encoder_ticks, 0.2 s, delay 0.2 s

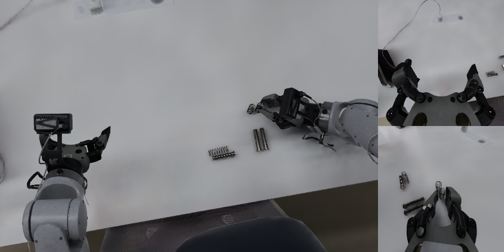R joints -19 -47 -33 -53 -33 -29 -46, 478 -203 46, 41 84 -35, 90 -44 0, 17. L joints 89 -86 -93 -127 78 -6 -64, 456 236 228, 80 -13 -58, -15 -99 2, 121. Camera 185 42 1272, 22 -4 -97, -18 -98 0
1828,1512,1674,1449,1670,1714,1527,17,3063,1075,990,604,2934,1976,1316,121

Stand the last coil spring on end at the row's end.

1836,1534,1672,1431,1660,1712,1523,30,3063,1075,990,604,2934,1976,1316,121
